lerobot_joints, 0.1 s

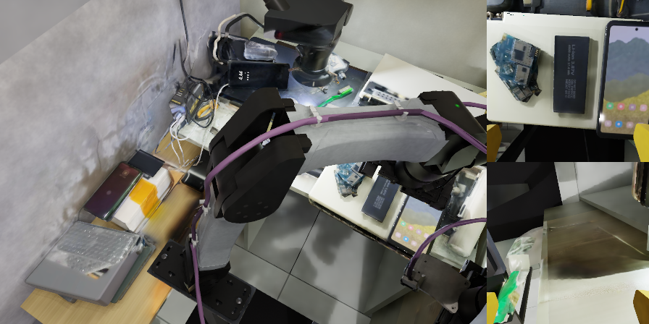R joints -33 54 47 -76 -4 -112, 127 -234 285, 14 0 -99, 98 -18 14, 93. L joints -47 105 94 -66 -17 -45, 301 -90 321, 36 4 -93, -1 -100 -4, 91. Camera -118 2 868, 48 27 -83, 49 -87 0
{"right_j1.pos": -32.9, "right_j2.pos": 54.1, "right_j3.pos": 47.2, "right_j4.pos": -76.4, "right_j5.pos": -4.4, "right_j6.pos": -112.5, "right_grip.pos": 100, "left_j1.pos": -47.3, "left_j2.pos": 104.9, "left_j3.pos": 94.1, "left_j4.pos": -66.0, "left_j5.pos": -17.0, "left_j6.pos": -44.5, "left_grip.pos": 98}

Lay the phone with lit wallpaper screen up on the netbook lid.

{"right_j1.pos": -32.9, "right_j2.pos": 54.1, "right_j3.pos": 47.2, "right_j4.pos": -76.4, "right_j5.pos": -4.4, "right_j6.pos": -112.5, "right_grip.pos": 100, "left_j1.pos": -46.6, "left_j2.pos": 102.7, "left_j3.pos": 94.2, "left_j4.pos": -65.7, "left_j5.pos": -16.9, "left_j6.pos": -43.8, "left_grip.pos": 99}
